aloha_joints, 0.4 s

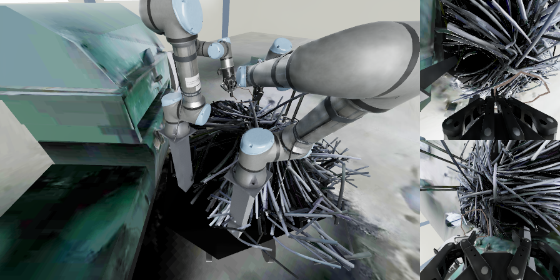R joints -40 -62 -140 -38 92 105, 343 -40 424, 29 40 -87, -74 -48 -47, 88. L joints -75 -81 -128 -69 74 -45, 386 141 347, -5 -31 -95, 88 -46 10, 5. Camera -483 -446 846, 57 51 -65, 66 -75 0
[-1.301, -1.410, -2.226, -1.210, 1.284, -0.793, 0.05, -0.701, -1.084, -2.450, -0.665, 1.603, 1.829, 1.00]

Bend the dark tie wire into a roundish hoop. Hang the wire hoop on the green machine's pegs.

[-1.260, -1.366, -2.261, -1.164, 1.357, -0.861, 0.00, -0.701, -1.084, -2.450, -0.665, 1.603, 1.829, 1.00]
